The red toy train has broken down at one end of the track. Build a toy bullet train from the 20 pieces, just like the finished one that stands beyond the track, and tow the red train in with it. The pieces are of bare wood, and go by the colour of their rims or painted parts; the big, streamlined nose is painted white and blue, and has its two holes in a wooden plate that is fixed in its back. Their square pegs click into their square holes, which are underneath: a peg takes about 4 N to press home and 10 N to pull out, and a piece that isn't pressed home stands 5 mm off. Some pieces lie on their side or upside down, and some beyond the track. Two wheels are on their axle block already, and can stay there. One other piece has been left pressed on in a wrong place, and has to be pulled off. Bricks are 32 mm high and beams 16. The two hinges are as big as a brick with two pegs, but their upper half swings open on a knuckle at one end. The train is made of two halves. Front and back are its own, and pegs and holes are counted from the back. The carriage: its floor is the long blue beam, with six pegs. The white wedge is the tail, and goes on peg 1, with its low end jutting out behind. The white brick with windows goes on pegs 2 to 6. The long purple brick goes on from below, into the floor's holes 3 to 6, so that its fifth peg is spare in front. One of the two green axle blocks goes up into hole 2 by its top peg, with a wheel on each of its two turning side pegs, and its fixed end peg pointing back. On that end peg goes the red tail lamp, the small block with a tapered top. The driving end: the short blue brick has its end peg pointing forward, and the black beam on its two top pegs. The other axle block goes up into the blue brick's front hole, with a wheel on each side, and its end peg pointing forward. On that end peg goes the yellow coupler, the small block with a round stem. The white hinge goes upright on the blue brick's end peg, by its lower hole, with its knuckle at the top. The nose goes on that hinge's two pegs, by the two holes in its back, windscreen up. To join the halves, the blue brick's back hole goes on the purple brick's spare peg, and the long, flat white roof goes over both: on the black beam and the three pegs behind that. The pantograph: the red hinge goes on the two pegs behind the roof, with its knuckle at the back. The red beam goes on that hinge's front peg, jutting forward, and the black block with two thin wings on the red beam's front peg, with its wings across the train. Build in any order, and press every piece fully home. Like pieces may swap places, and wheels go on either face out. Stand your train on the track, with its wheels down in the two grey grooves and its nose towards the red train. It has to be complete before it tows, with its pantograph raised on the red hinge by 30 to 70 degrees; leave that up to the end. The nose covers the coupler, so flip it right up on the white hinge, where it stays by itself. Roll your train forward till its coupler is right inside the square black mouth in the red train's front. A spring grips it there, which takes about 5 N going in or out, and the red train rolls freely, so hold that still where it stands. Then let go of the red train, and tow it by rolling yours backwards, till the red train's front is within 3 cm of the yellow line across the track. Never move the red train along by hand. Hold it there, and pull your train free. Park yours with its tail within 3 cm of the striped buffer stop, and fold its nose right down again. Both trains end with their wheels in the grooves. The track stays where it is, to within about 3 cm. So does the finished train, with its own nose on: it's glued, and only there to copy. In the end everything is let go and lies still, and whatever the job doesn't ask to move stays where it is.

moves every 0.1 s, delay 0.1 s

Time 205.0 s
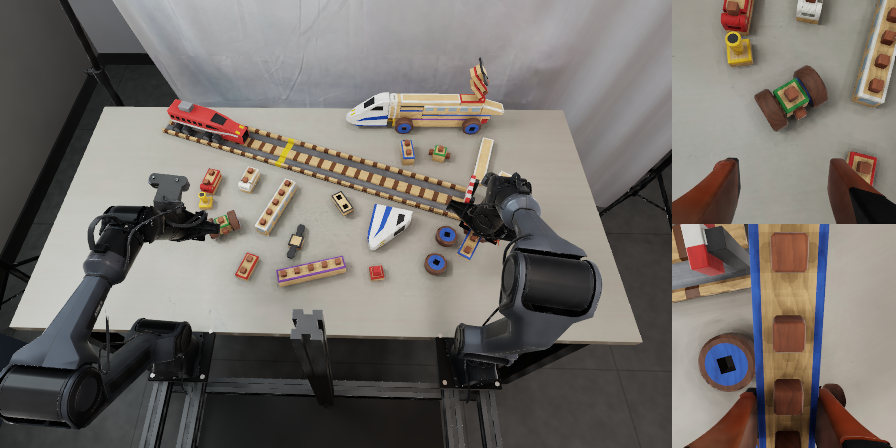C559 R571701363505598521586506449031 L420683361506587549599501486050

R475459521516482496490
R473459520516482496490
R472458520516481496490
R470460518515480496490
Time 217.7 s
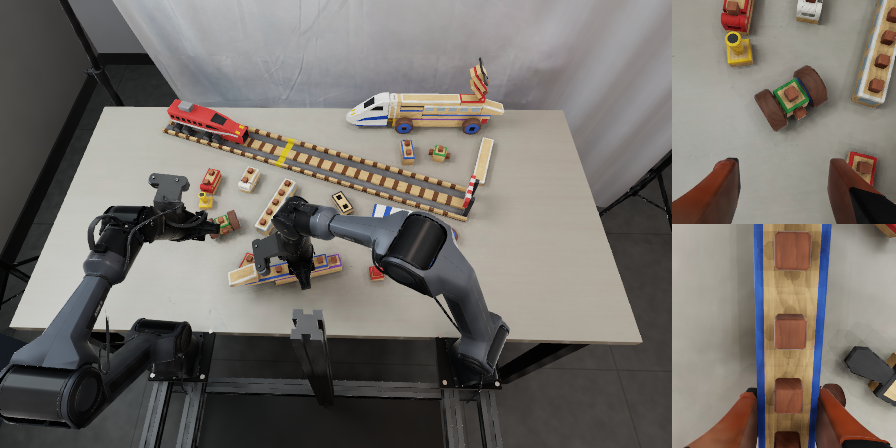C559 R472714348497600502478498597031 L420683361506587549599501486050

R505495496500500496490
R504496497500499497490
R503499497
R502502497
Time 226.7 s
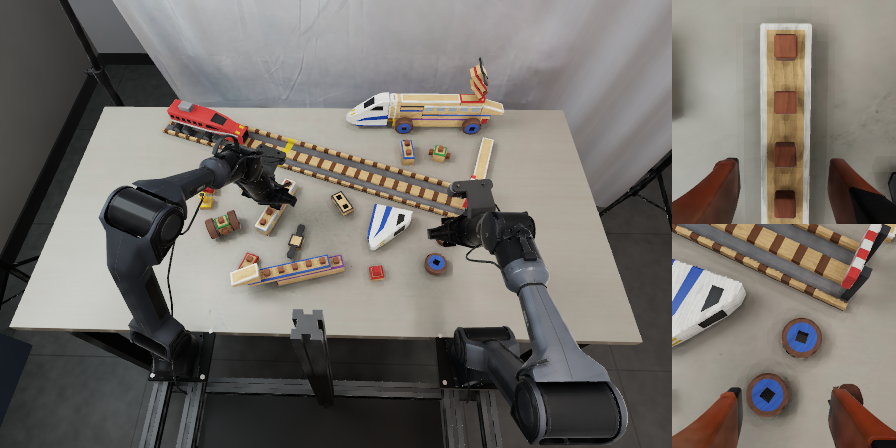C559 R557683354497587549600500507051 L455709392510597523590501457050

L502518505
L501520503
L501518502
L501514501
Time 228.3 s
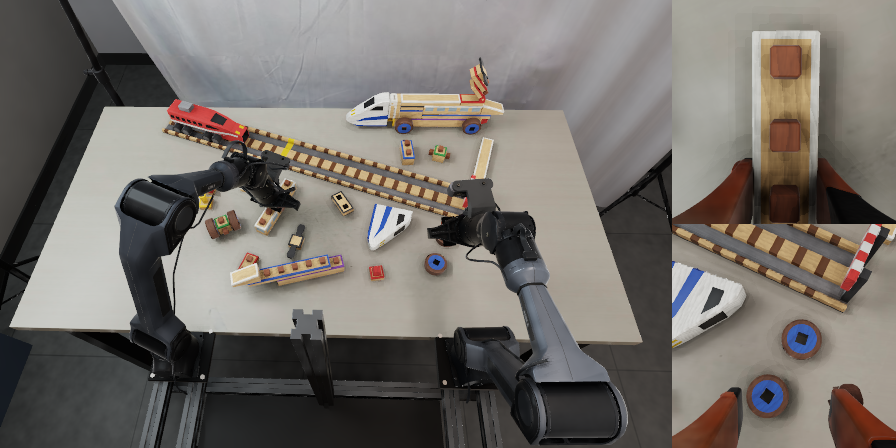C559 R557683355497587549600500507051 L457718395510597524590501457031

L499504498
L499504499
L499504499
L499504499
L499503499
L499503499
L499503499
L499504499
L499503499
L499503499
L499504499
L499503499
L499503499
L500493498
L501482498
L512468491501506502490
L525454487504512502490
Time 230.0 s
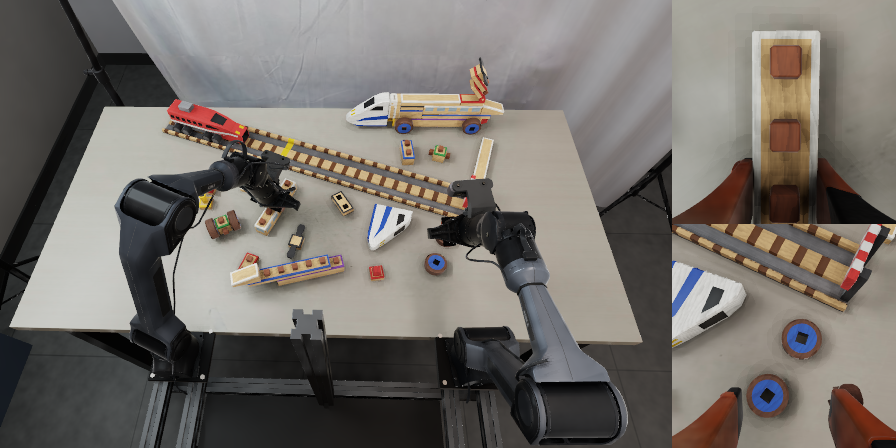C559 R557683355496587549600500507051 L457717394510597522590501456031

L536444481508518502490
L541441478511522502490
L536449475510521503490
L530456474509520504490
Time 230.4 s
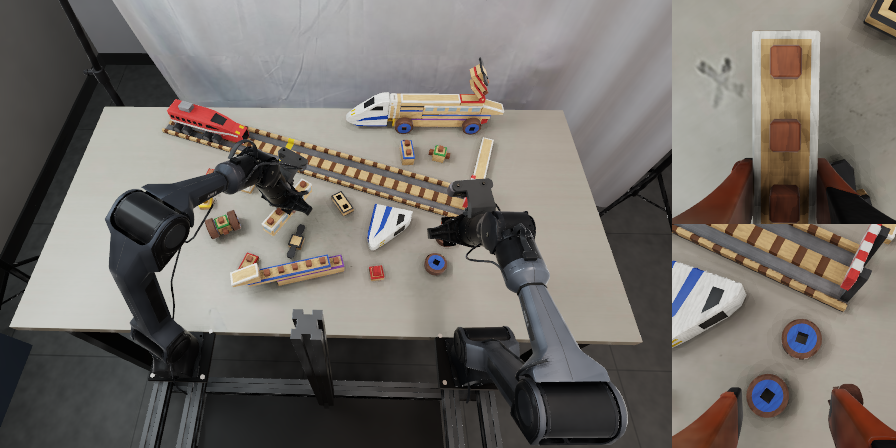C559 R557683355496587549600500507051 L468705386512597523581504441031

L523463477507516504490
L520467474507516504490
L518470471507517505490
L515473474506516504490
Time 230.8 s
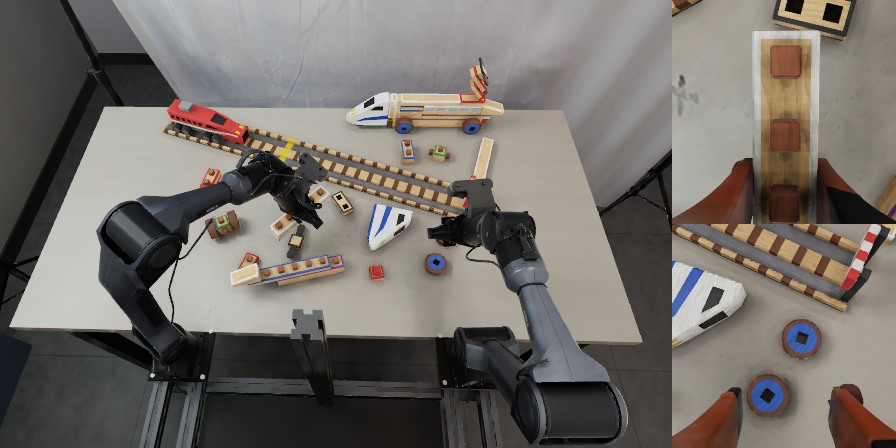C559 R557683355496587549600500507051 L476697376512596525567511427031

L509479469505516506490
L505484464504517508490
L503486469503514507490
L499490468503514508490
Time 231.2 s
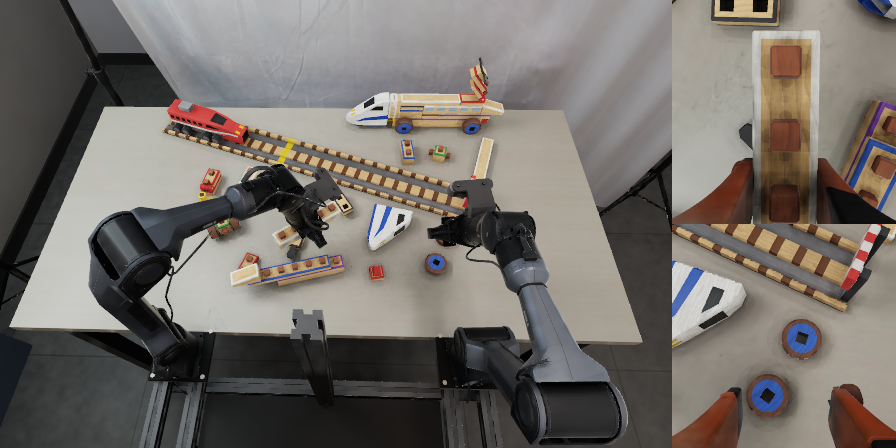C559 R557683355496587549600500507051 L480694364510596525552516416031

L496492466503515509490
L495492472503513508490
L492494475502512508490
L491495479502511507490
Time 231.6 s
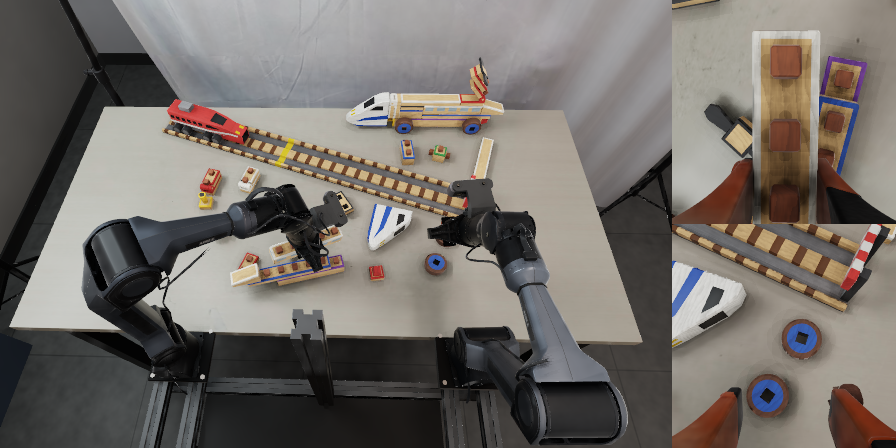C559 R557683355496587549600500507051 L479695353504597523537520409031

L490496479503511507490
L492494486503508505490
L493495491503506504490
L494496494503505503490
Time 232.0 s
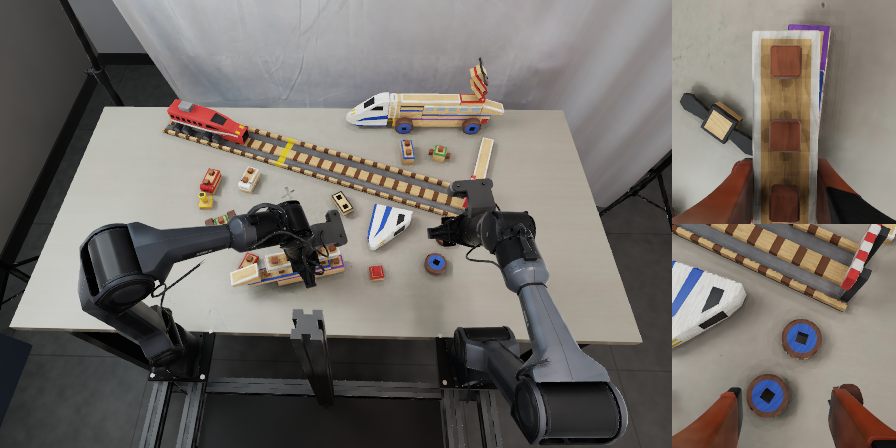C559 R557683355496587549600500507051 L477697347499597523526522406031

L494497494503505502490
L494496495503504502490
L496494498503503500490
L498494500504502500490
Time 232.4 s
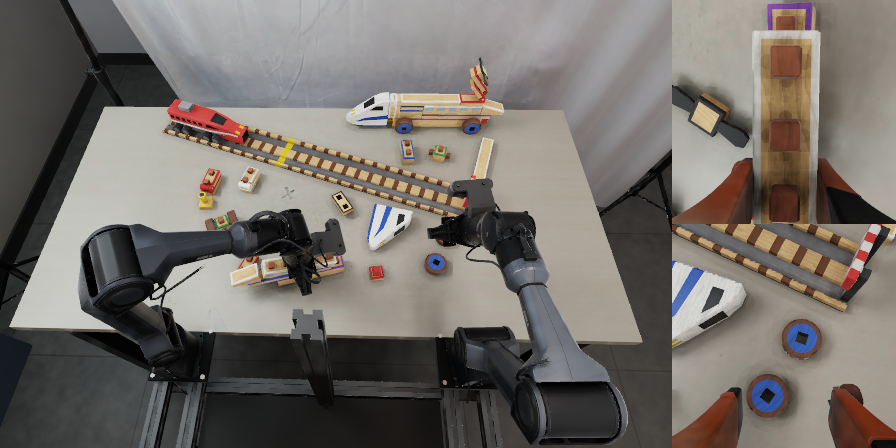C559 R557683355496587549600500507051 L475699344496597523522523405031

L499496502504502499490
L500498503503502499490
L500498503503501498490
L499497502503500499490
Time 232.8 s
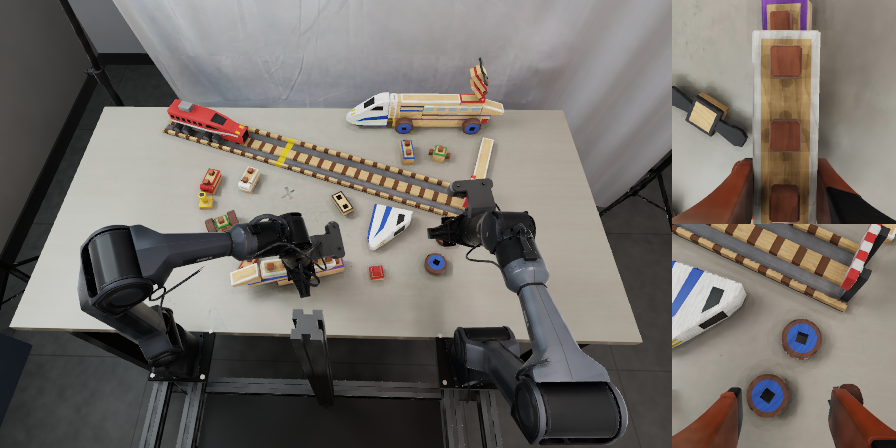C559 R557683355496587549600500507051 L475700344496597523520524405031

L499497502
L498496502
L498496502
L498496502
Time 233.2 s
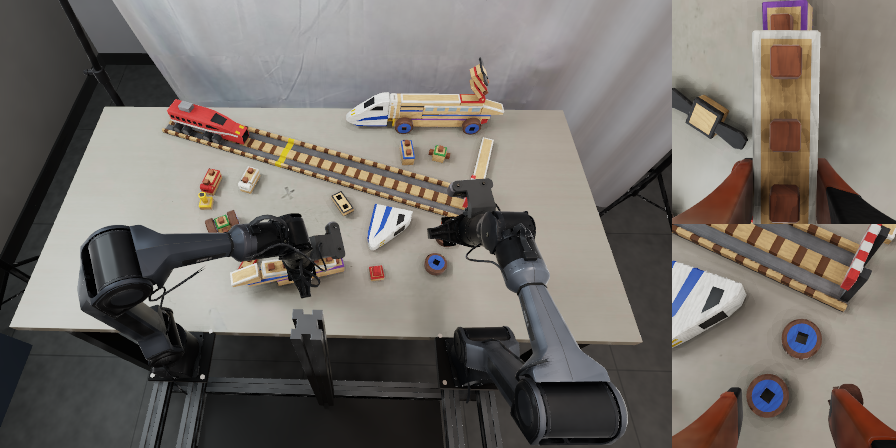C559 R557683355496587549600500507051 L475700344496597524520524405031

L498497502
L498497502
L499497501
L499497501
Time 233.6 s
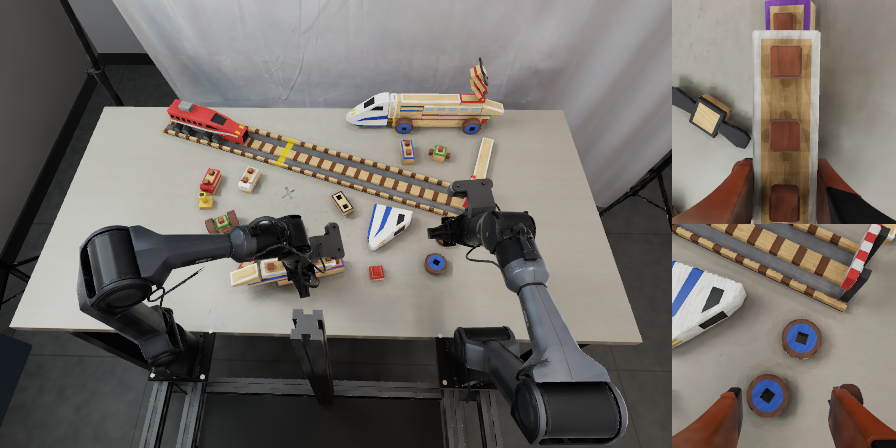C559 R557683355496587549600500507051 L475700344496597525520526405031

L500497501
L501497500
L501498501
L502498501
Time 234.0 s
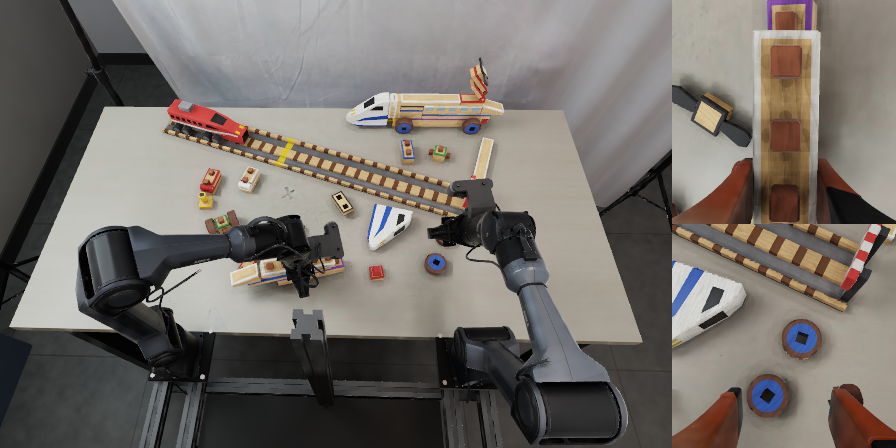C559 R557683355496587549600500507051 L475700344497597526520526405031

L502499501
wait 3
L500500502499502499490
L498501503499503499490
L497502502499503499490
L496502502
L495503502
L494503502
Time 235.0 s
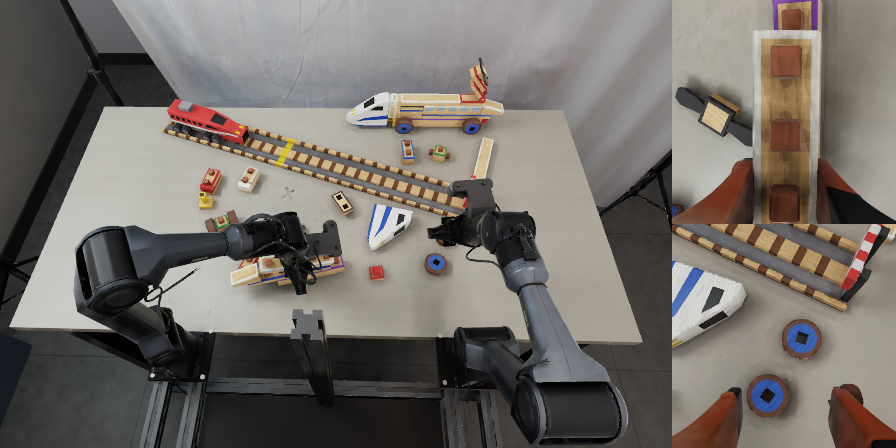C559 R557683355496587549600500507051 L474699346497596526517526405031

L496503501
L497504500
L497505499
L498505498
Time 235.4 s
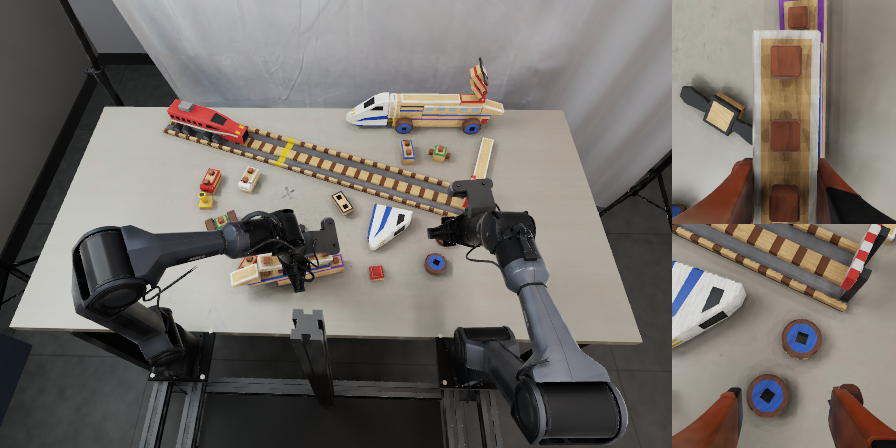C559 R557683355496587549600500507051 L473699347498596526517526405031

L498504498
L497504497
L497505497
L498504498
L498504498
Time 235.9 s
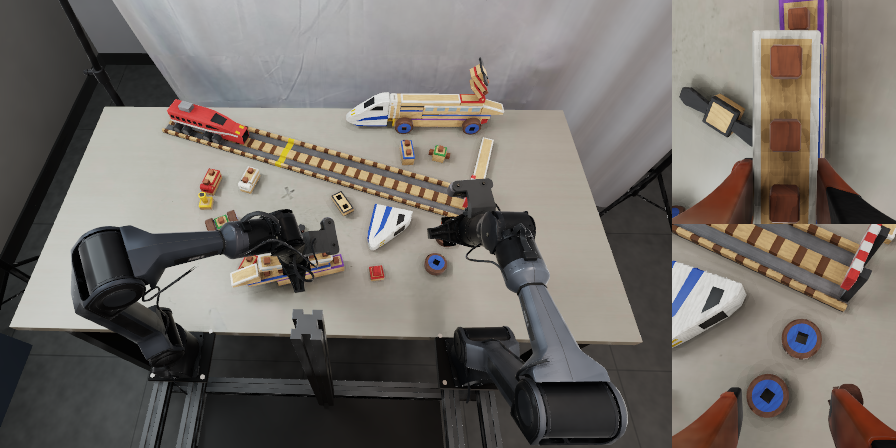C559 R557683355496587549600500507051 L473699347499596526517526405031

L497503498
L497503499
L497503499
L498502499
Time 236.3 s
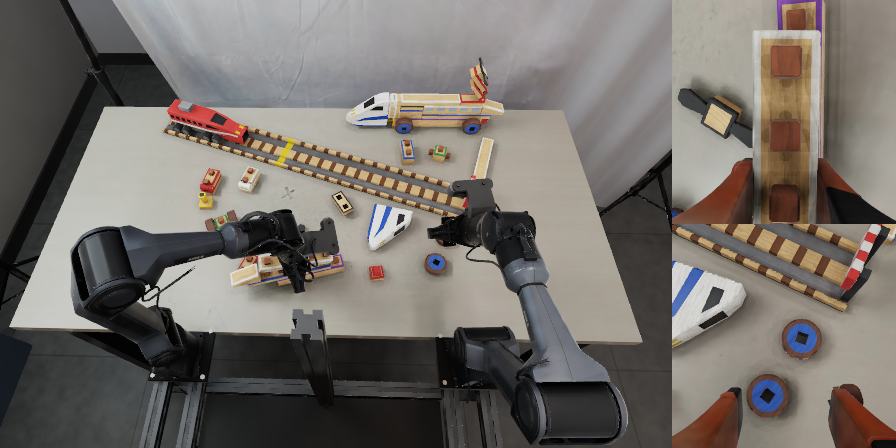C559 R557683355496587549600500507051 L473700346500597526517526405031

L498502499
L498502499
L499501500
L499501499
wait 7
L503496498
L507492496500499500490
L507494496
L508496496
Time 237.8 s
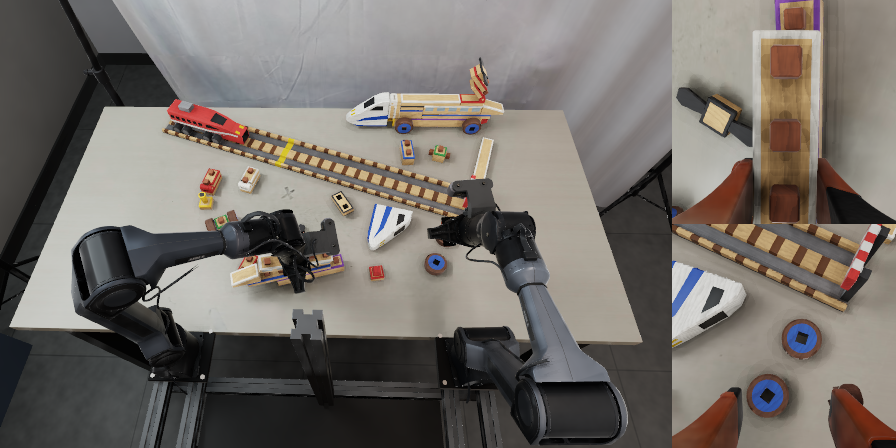C559 R557683355496587549600500507051 L473699346498597525517525405031

L508497498
L507497500
L507496501
L507495501501500497490
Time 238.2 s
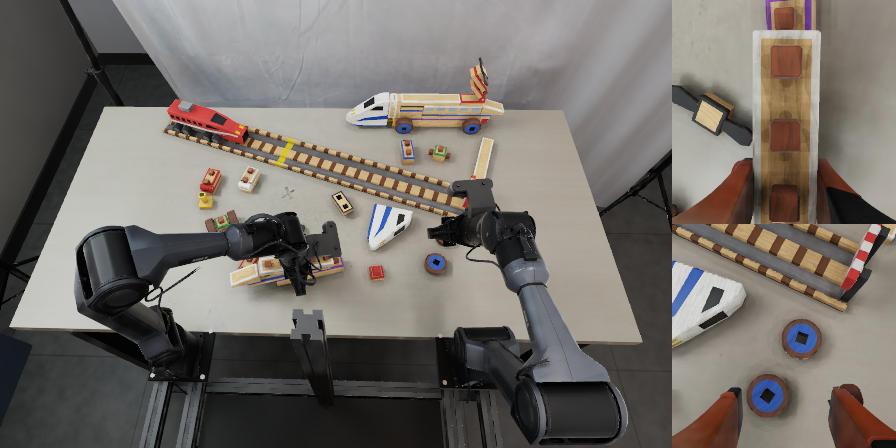C559 R557683355496587549600500507051 L473700345497597525518525405031

L507495501501500497490
L507495502501500497490
L507495502501500497490
L506495501
L506496501
L505496501
L504497501
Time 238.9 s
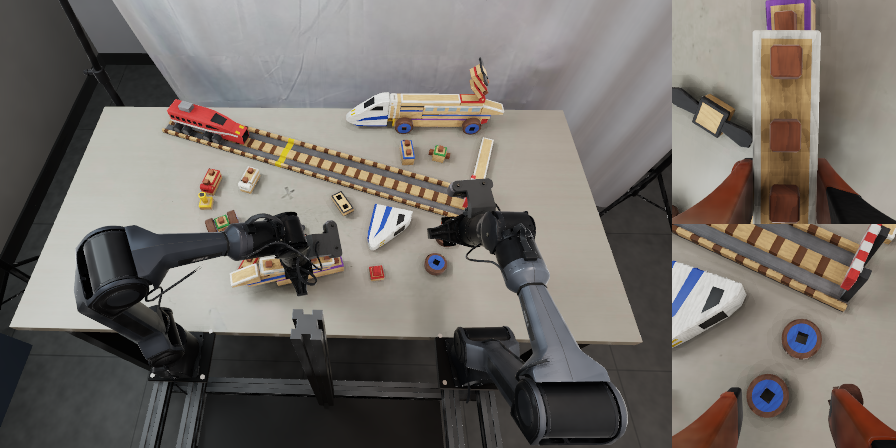C559 R557683355496587549600500507051 L474700345497597525518525405031

L502498501
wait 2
L500500500
L499502500501499500490
L498502500
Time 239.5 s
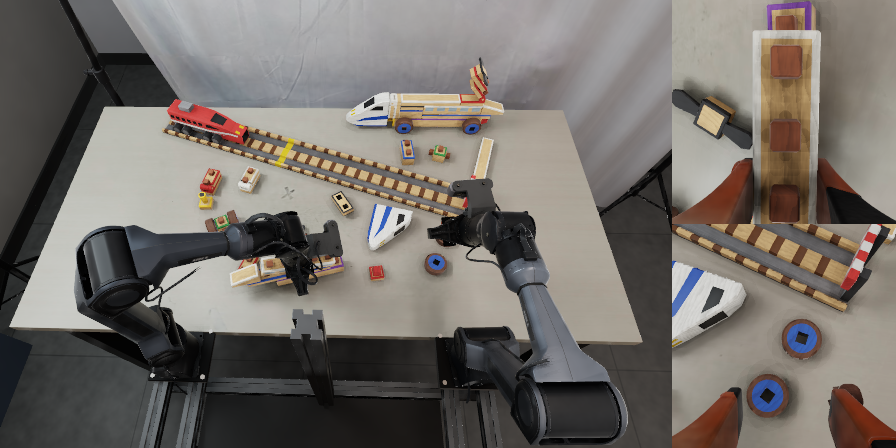C559 R557683355496587549600500507051 L475700345498597525518525405031

L497502501
L495502502
L494502504
L493501505
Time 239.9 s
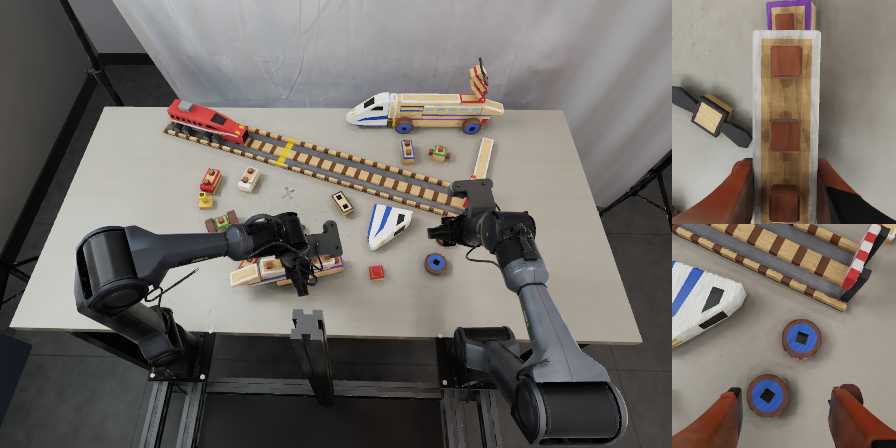C559 R557683355496587549600500507051 L474700344498597525520525405031

L492501506
L493502505
L495503504
L496503503
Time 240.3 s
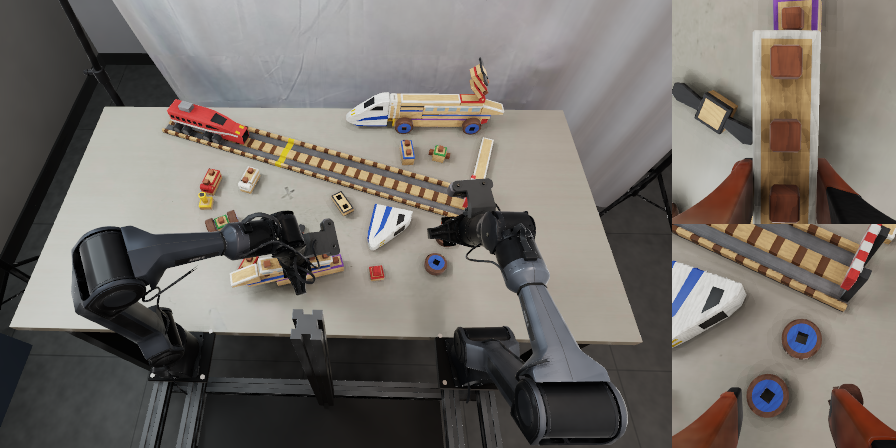C559 R557683355496587549600500507051 L473700345498597525520525405031

L496503502
L496502502
L496502502
L496502502
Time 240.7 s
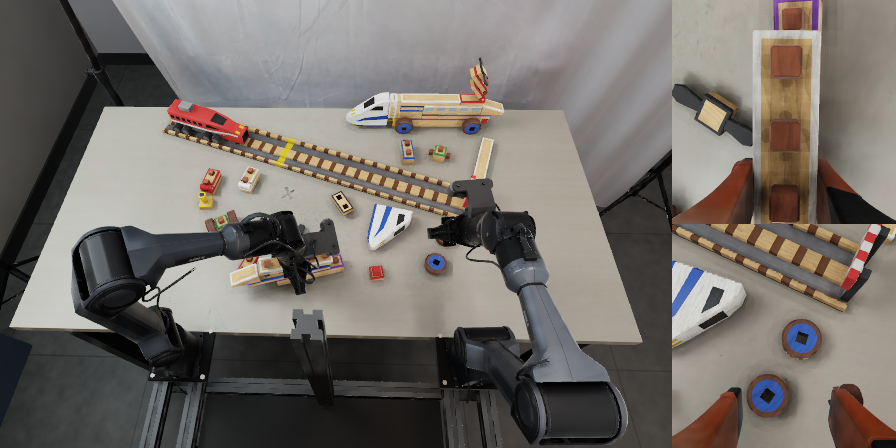C559 R557683355496587549600500507051 L473700345499597525520525405031

L497501501
L498501501
hold
hold
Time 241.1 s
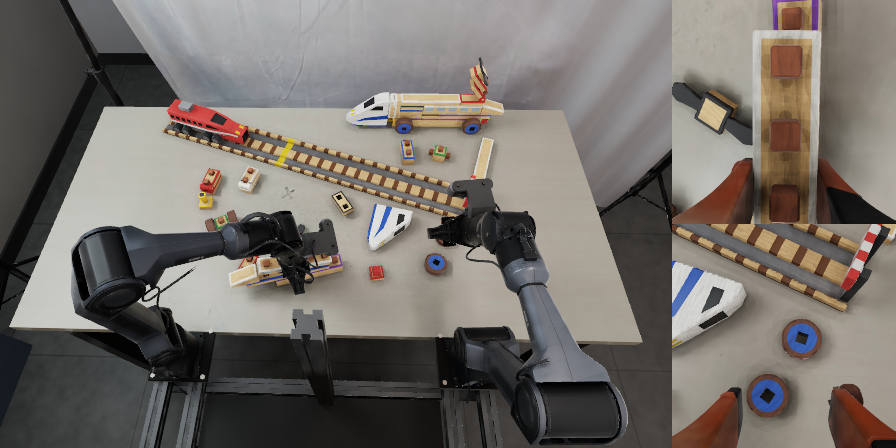C559 R557683355496587549600500507051 L472700346498597525520525405031

L499501500499499498490
L499503499498497496490
L499505498498498492490
L499507498497498488490
L500507498497499487490
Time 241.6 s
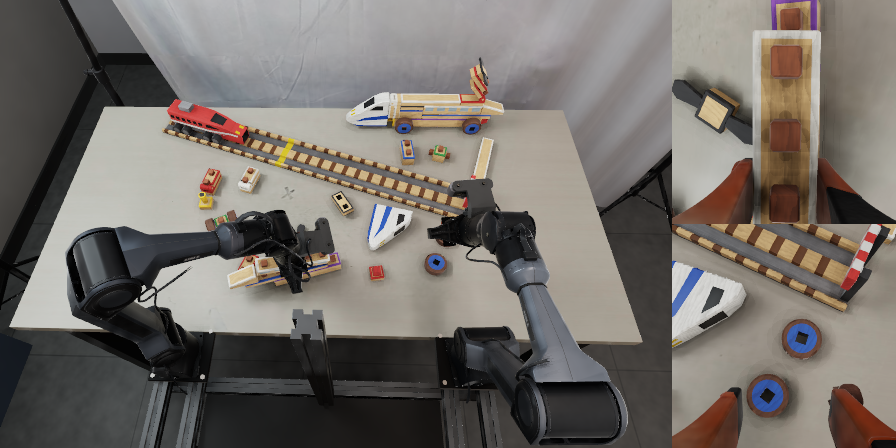C559 R557683355496587549600500507051 L471701346503597525522523405031

L501507499496500486490
L501507499496501488490
L501506500495502489490
L501505500494502491490
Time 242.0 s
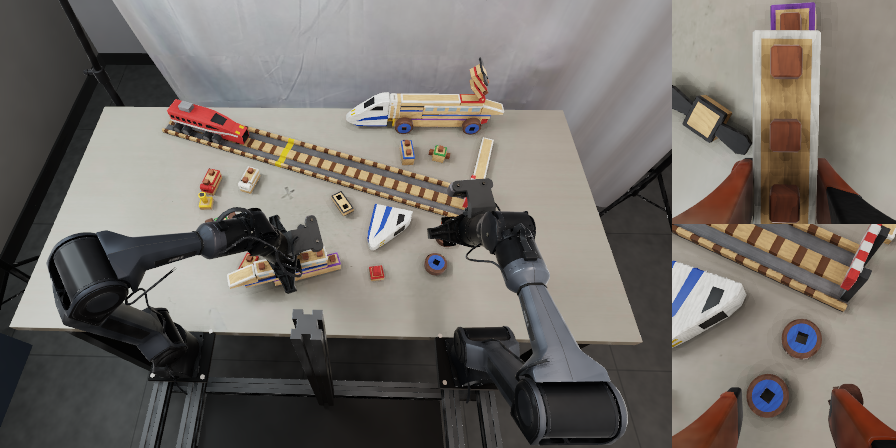C559 R557683355496587549600500507051 L470703347516597521525516404031

L501504501494503492490
L503503500492502494490
L504502500491501495490
L504509497493499497490
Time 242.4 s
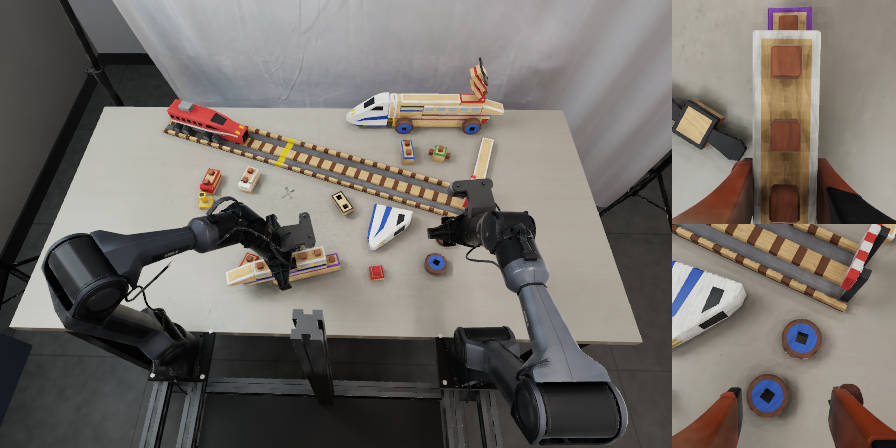C559 R557683355496587549600500507051 L469704347524596513523508403031

L504514496497499500490
L503517495499499503490
L502520494499499505490
L502520495496499504490
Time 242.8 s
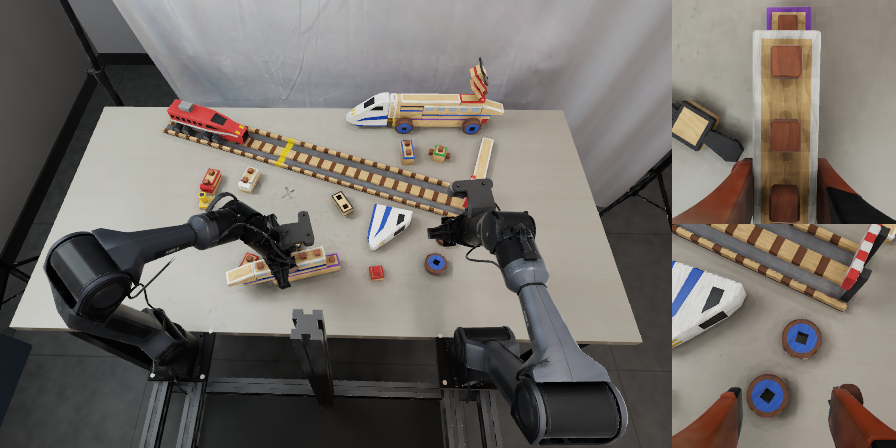C559 R557683355496587549600500507051 L469705347524596512523506403031

L502518496493499504490
L499527494490498501490
L496538491488498499490
L496536490493498497490
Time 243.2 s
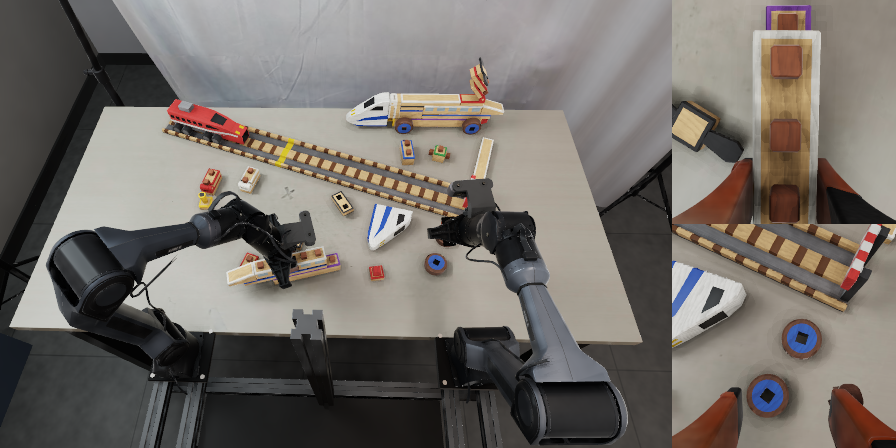C559 R557683355496587549600500507051 L470705347524597509523504403031

L497532491499498497490
L500500500500500500490
L500500500500500500490
L502503501
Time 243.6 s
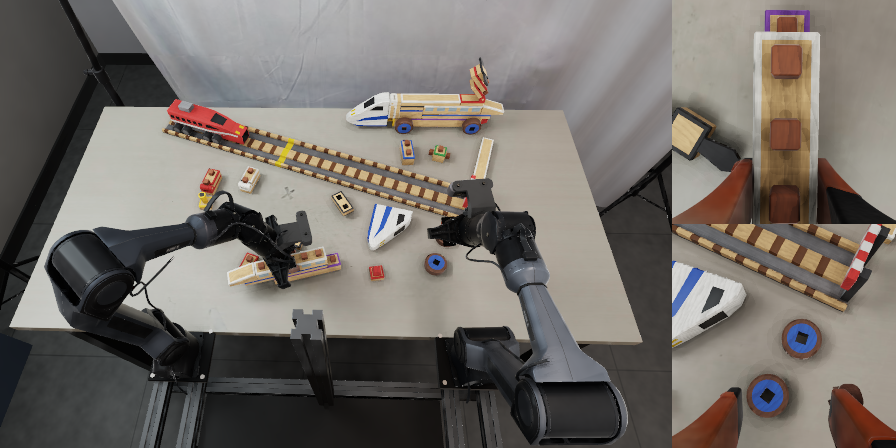C559 R557683355496587549600500507051 L470706348530595509524502403031

L502505502
L502505501
L501504499
L500502499500500500490
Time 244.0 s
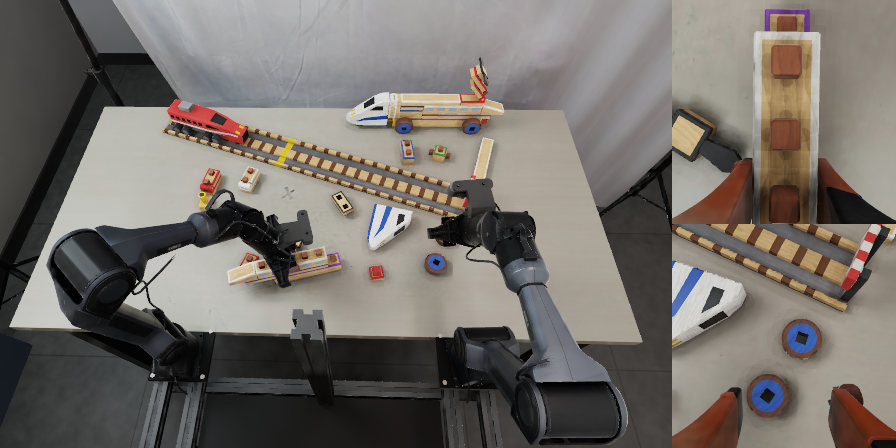C559 R557683355496587549600500507051 L470706348529595509523502403031

L499501498
hold
hold
L499501498
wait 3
R497501515502500501500 L500500499500501500521
R494501530505500501500 L500500500501501500521
R492500538507499502500 L501499500501501500514
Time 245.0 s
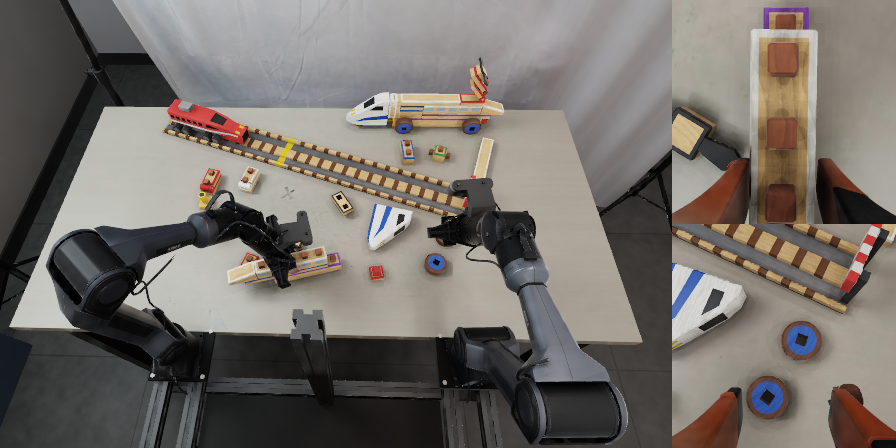C559 R557682356497586550600500507051 L470706347529595509523502403043

R490502543509499502500 L502497503
R489503545509499502500 L503497503
R488504547510499502500 L503497503
R491502534507500502500 L503497503
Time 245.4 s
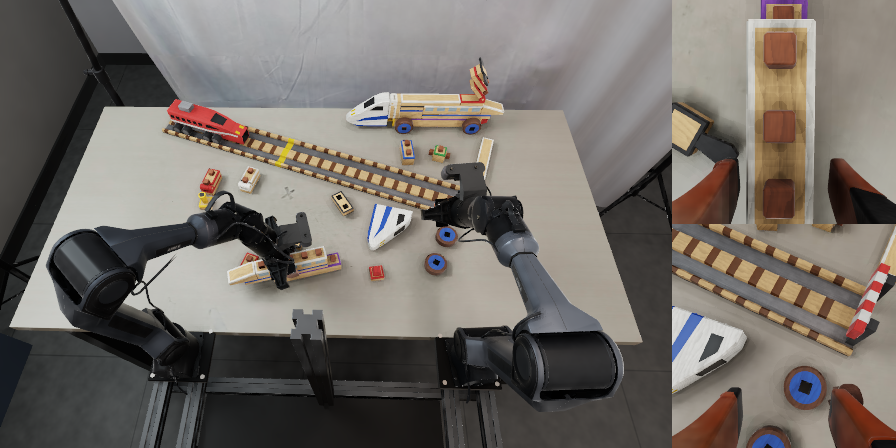C559 R555684369495583556600501508051 L469707347528596508523502403050

R491504534507500502500 L501490502
R490506537508500502500 L498484502
R488508543509500502500 L496479500
R490505532508500502500 L497484499
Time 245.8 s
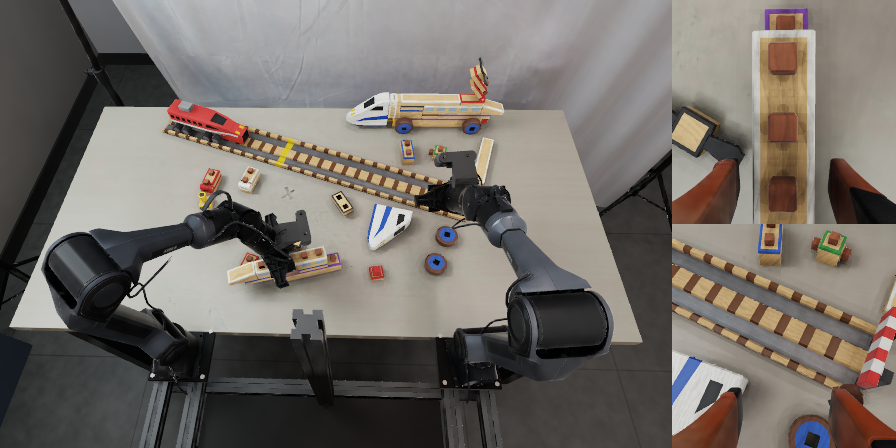C559 R553687381494579562600501508051 L469704348529595510522504402050

R490506533508501502500 L493481502501497499500
R489510536509501502500 L489475506502494498500
R488513542510501502500 L487469509504491496500
R491508531508500501500 L491477506502493497500
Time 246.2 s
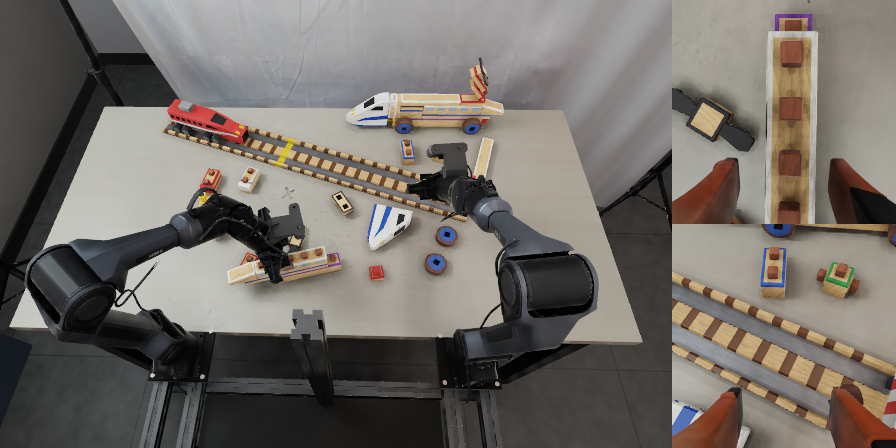C559 R550690392494573568600502507051 L467697348530594513524505403050

R491510530508500501500 L490479507503492497500
R489513533509501501500 L488478509504490496500
R488518538511501501500 L486474511506488494500
R491512528508501501500 L490480508504491496500
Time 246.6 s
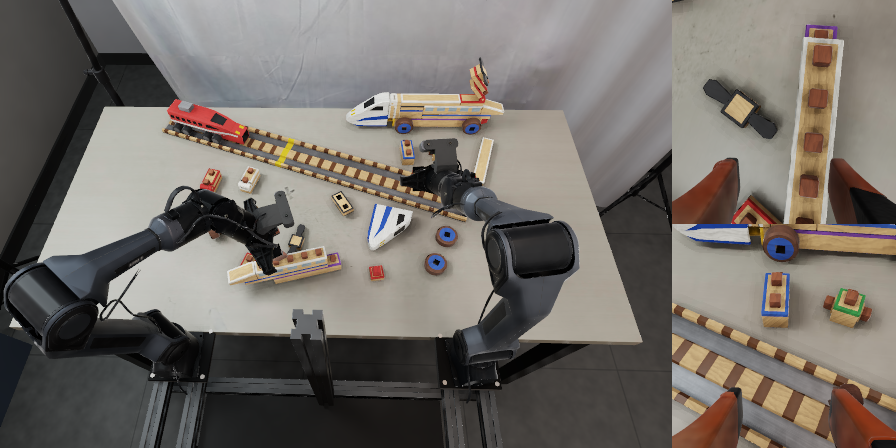C559 R548696402494568573600503506051 L463690351533592521534509406050

R491514527509501500500 L489482508503490496500
R489518529510501500500 L487481509504489496500
R488524534512501500500 L485476511505487494500
R492517524509501499500 L489482508504491496500
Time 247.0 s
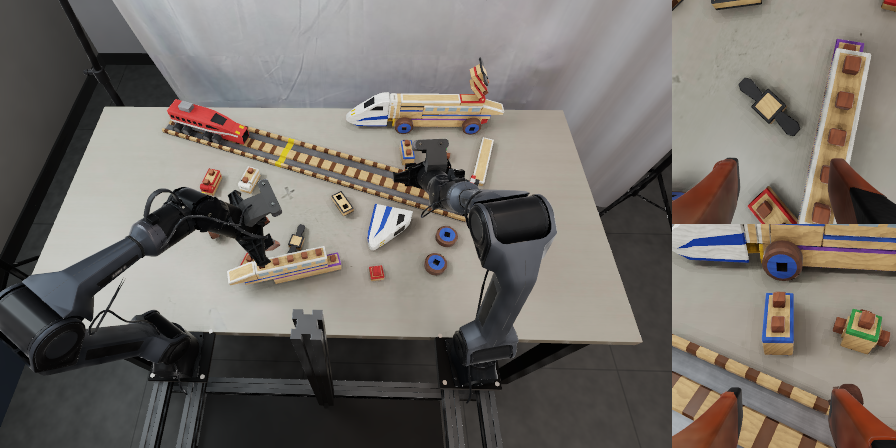C559 R546702411495561579600502505051 L459683354535589529544512411050

R492516525509501499500 L487482509504489495500
R492519528509501499500 L484479510505487495500
R493519527508500499500 L483479510505487495500
R495512517506500499500 L479478511505484494500
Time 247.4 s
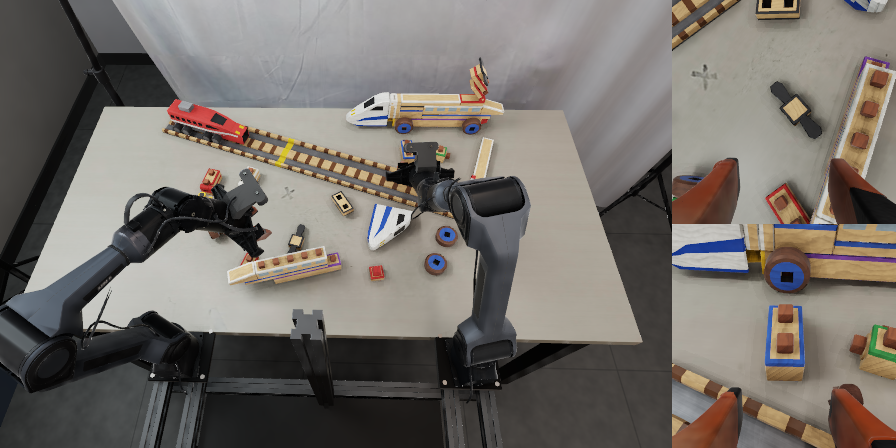C559 R544710420496555584600500504051 L455677357536585539556514418050

R496503508504500500500 L474477511505481493500
R496498504 L469481511504478493500
R496498502 L467485510503477494500
R497499501 L465495507500477495500
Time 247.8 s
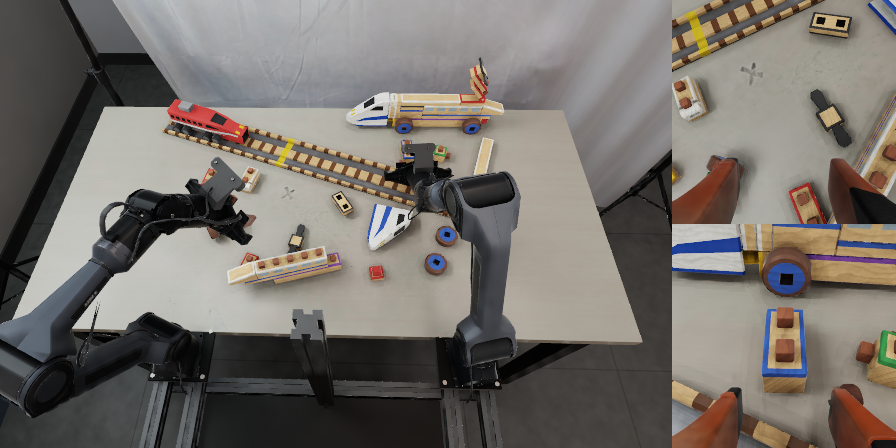C559 R544712422497553585600500504051 L446671361532580551572514432050

R497499501 L464502504498476495500
R498500501 L464511501495476496500
L465516499493476496500
L468520497492478497500
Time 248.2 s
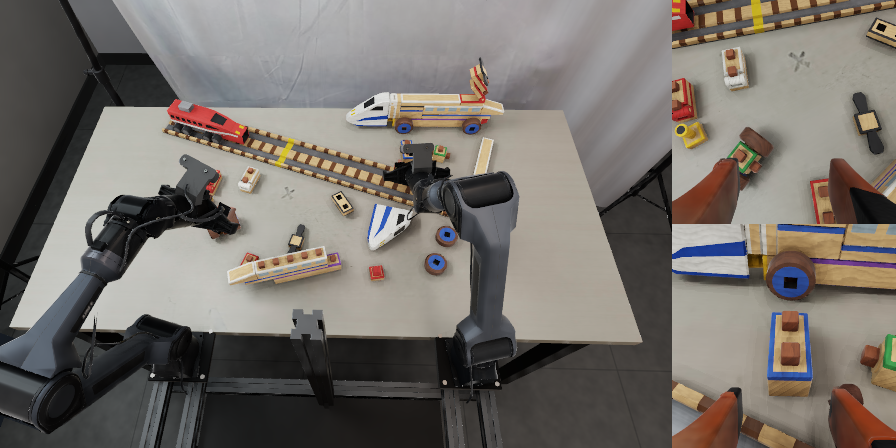C559 R543712423497551586600499504051 L435671363522579557588509454050

L472521495492481497500
L477519495493485498500
L486513496495491499500
L489511496496492499500
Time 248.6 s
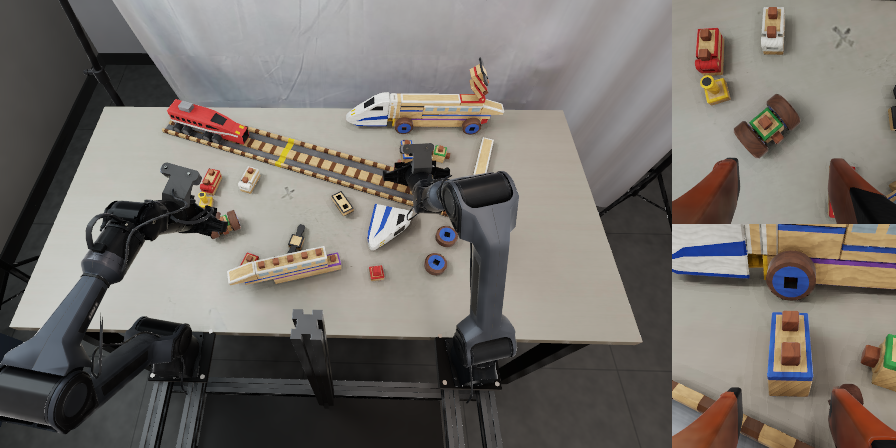C559 R543712423497551586600499504051 L427676363513583555595505470050

L490512496496493499500
L490512496495493499500
L491510496496494499500
L492510497496494499500
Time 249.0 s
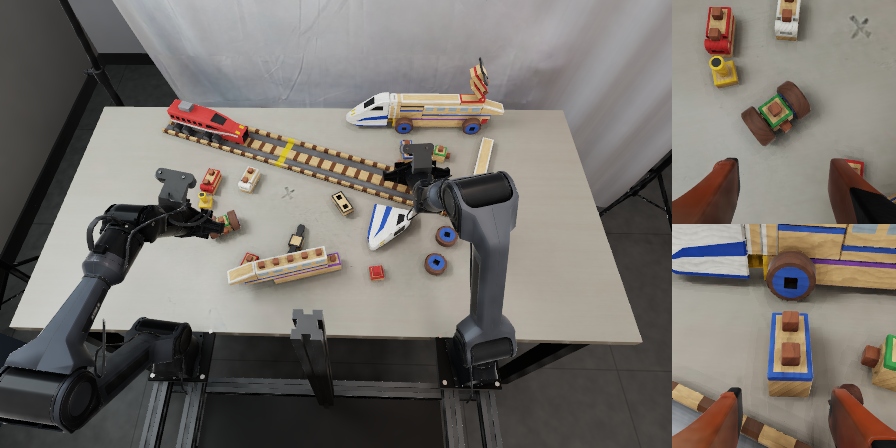C559 R543712423497551586600499504051 L423679362510585552597503478050

L493511497495494499500
L493510497496494499500
L493510497496495499500
L495508497496496499500
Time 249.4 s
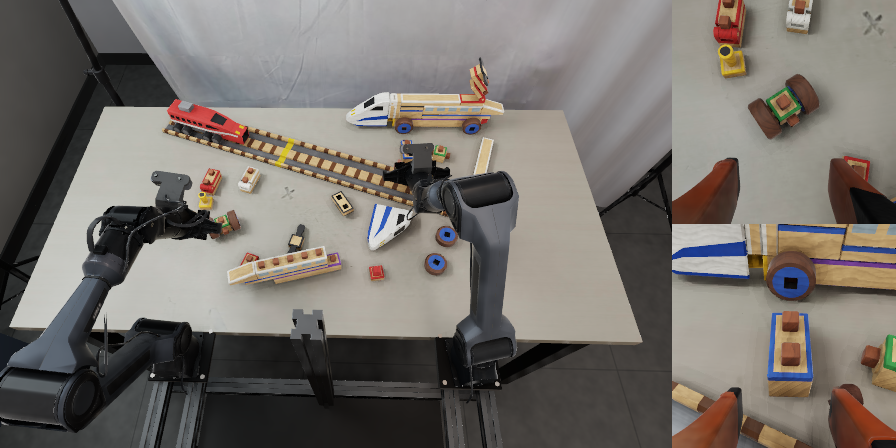C559 R543712423497551586600499504051 L421681361507586551599502483050

L497506498497497500500
L499504499
L499504499
L499504499
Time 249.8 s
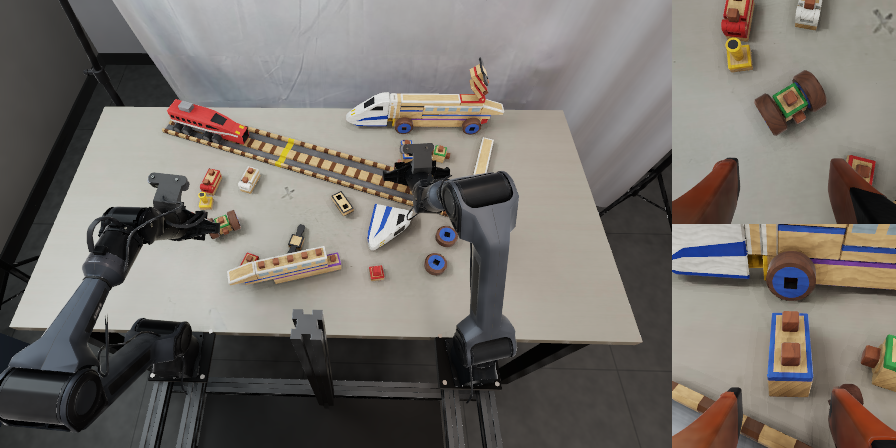C559 R543712423497551586600499504051 L420682361506586551599501486050

L500504499
L500504499
L500503499
hold
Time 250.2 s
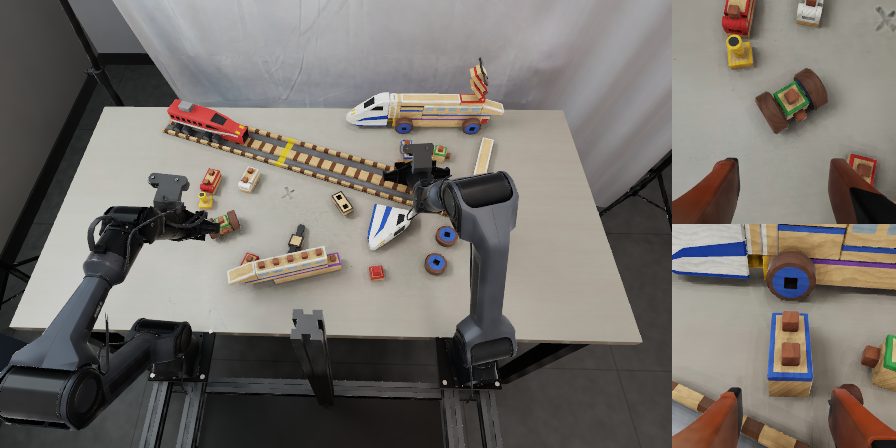C559 R543712423497551586600499504051 L420682361506587550599501486050

hold
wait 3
R500503507
R500506513
R500508516
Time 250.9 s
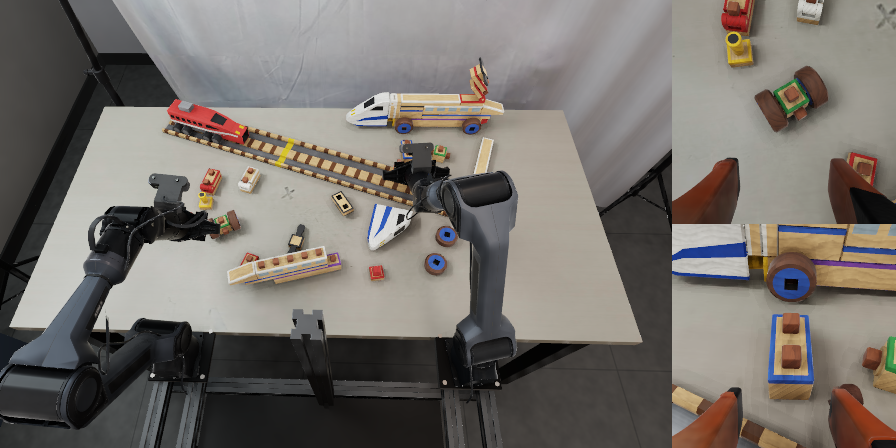C559 R543712424497551586600500504051 L420683361506587549599501487050

R501509513
R503508510
R504507507
R504507506
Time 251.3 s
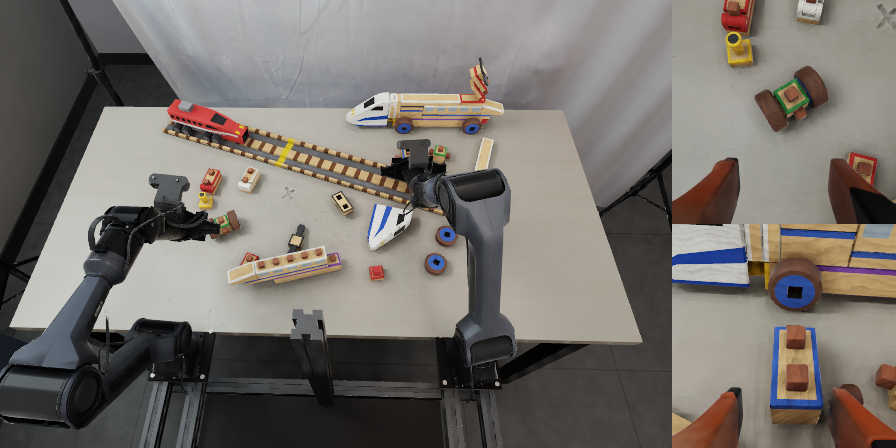C559 R542714429496550587600500504051 L420683361506587549599501487050

R503507506
R503507506
R503507506
R504506504
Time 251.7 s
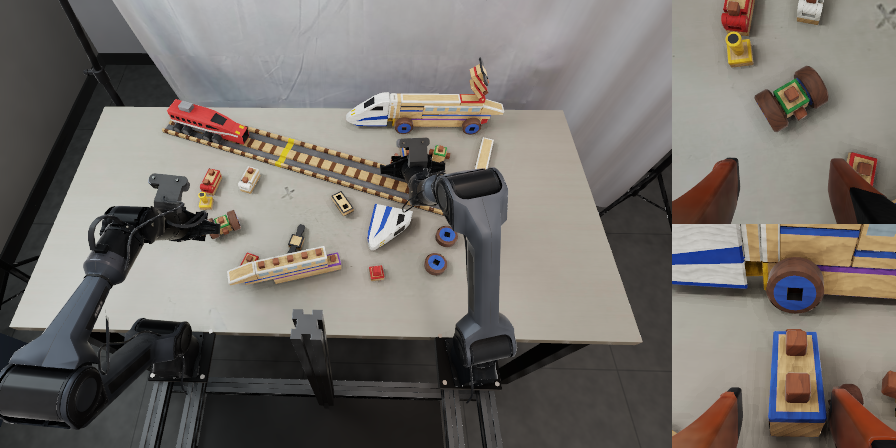C559 R542716431497550587600500504051 L420683361506587549599501487050

R504504502
R504503500
R504503500
R504503499
